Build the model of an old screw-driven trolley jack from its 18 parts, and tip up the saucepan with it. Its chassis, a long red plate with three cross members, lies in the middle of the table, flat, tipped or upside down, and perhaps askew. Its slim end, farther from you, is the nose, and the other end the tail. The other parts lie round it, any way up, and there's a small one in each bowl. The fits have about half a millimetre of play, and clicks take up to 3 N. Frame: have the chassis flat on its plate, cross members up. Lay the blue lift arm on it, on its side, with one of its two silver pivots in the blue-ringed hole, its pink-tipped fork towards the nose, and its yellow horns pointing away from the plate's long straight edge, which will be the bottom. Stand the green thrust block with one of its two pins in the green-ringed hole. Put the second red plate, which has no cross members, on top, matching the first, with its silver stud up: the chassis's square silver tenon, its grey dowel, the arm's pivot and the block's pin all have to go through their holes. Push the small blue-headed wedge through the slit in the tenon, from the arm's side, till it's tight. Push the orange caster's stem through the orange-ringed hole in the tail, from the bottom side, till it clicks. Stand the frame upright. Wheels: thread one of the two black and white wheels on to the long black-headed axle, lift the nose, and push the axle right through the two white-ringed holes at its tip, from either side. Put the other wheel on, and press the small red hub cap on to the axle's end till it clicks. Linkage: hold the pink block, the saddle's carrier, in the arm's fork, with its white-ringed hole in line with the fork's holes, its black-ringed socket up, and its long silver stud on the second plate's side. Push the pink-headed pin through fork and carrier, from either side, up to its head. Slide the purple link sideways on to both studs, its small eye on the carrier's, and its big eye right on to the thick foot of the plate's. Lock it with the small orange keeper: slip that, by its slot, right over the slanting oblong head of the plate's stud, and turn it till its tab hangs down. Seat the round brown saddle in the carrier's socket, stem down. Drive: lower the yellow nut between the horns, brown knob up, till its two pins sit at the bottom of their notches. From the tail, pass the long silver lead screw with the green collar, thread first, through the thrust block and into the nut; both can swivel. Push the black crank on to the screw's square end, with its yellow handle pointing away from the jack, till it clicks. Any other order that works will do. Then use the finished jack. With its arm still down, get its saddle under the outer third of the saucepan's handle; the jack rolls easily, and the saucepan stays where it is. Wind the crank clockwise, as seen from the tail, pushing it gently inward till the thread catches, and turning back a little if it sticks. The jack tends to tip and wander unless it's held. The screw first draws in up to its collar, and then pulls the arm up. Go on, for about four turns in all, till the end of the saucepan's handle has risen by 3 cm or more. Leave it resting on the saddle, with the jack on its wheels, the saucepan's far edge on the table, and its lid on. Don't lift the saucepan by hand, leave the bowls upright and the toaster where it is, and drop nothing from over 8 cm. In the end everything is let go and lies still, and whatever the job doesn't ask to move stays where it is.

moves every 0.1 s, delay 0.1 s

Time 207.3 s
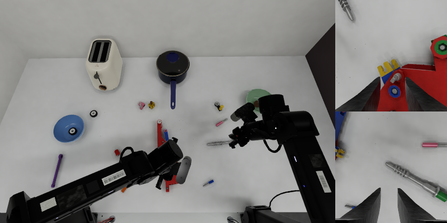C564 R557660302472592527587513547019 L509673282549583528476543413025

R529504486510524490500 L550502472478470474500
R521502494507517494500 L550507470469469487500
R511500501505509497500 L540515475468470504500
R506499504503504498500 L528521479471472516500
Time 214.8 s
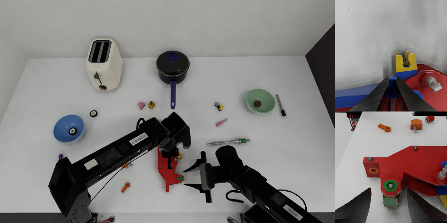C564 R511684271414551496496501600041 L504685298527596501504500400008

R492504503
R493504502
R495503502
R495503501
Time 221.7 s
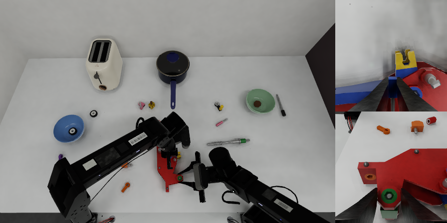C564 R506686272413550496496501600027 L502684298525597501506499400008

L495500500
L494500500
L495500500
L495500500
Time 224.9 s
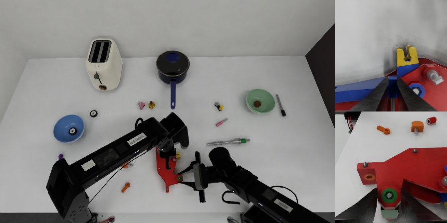C564 R506686272413550496496501600027 L501684298523597502507501400008

L508498499499500497493
L508498498499500497493
L508498498499501497493
L507499498499501497493
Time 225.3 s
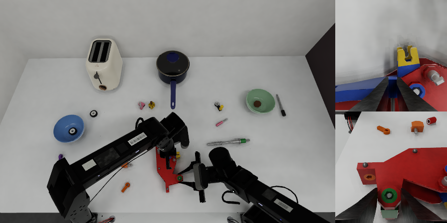C564 R506686272413550496496501600027 L501684298522597502508501400008

L506499498499501497493
L505499498
L503499499
hold
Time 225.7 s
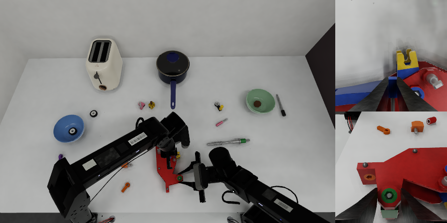C564 R506686272413549496496501600026 L502684298524597502508500400008

hold
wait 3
L499501500
L497501499500499500493
L497501499
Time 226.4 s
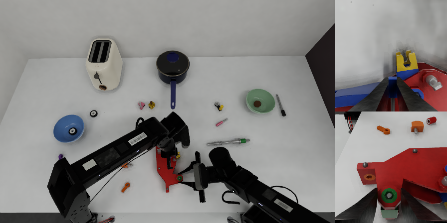C564 R506686272413549496496501600026 L502685298525597501507499400008

L497500499
L497499500
L496499500
L496499500
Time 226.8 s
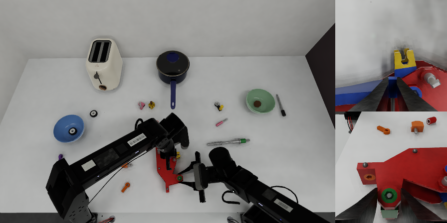C564 R506686272413549496496501600026 L501685297525597501508499400008

L496500500
L496500501
L495499501
L496499500
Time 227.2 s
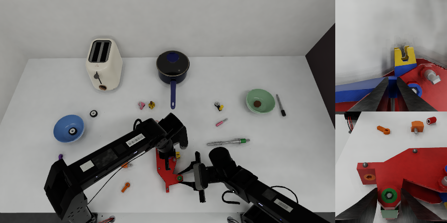C564 R506686272413549496496501600026 L500685297525597502508500400008

L497499500
L498499500
L498499500
L498499500
L498500500
L498499500
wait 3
L496500500
L493500499
L491500500
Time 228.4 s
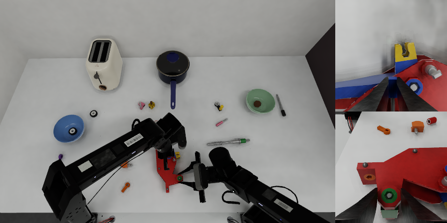C564 R506686271413549495495501600026 L498685297525597501508499400008

L491499500
L492499500
L492499501
R501501501 L491501501500499502493
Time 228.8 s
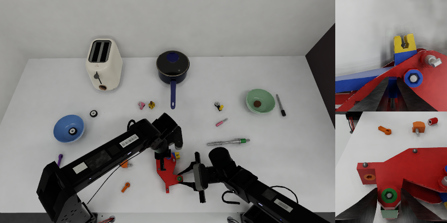C564 R506686271413549495494501600026 L496685296526597501508498400008

R502502501500502499490 L490502500500498504493
R503504502499502498490 L488503500500498506493
R503504502499502497490 L485504500500498507493
R502503503500502498490 L485504500500498507493
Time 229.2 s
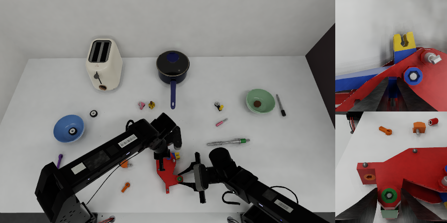C564 R506686271413549495494501600026 L496684296527596500508498400008

R502504503500502498490 L486504501500498507493
R501502503 L489503502501498505493
R501501503501502499490 L492502502501499504493
R501501503 L493502503501499504493
R500500503501501500490 L495501503502499503493
R500500503 L497500504502499502493
R500500503 L497500504
R500500503 L497500504
R500500503 L497500504
R500500502 L497500504
R500500502 L497500504
R500500502 L497500503
L497501502
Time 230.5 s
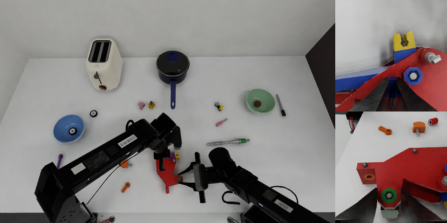C564 R506686271413549495495501600026 L496684296526596500508498400008

L497501502
L497501501
L497501501
L497501501
L498501501
L498501501
L498501501
L498501501
L498501501
L498501501
L498501500
